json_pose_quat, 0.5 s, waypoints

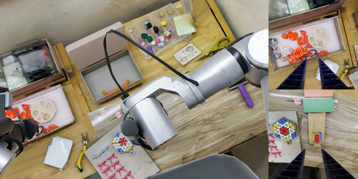R 226 -49 81, 1 0 -100, 34 -94 0, 42. L 367 303 112, 34 -6 -94, -17 -99 0, 30. Camera 181 19 957, 21 -7 -97, -32 -95 0
{"right": {"position": [0.226, -0.049, 0.081], "rotation": [0.002, 0.985, 0.172, 0.002], "gripper": 0.042}, "left": {"position": [0.367, 0.303, 0.112], "rotation": [0.013, 0.981, -0.085, 0.173], "gripper": 0.030}}

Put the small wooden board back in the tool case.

{"right": {"position": [0.225, -0.061, 0.077], "rotation": [0.002, 0.986, 0.169, 0.003]}, "left": {"position": [0.367, 0.304, 0.112]}}
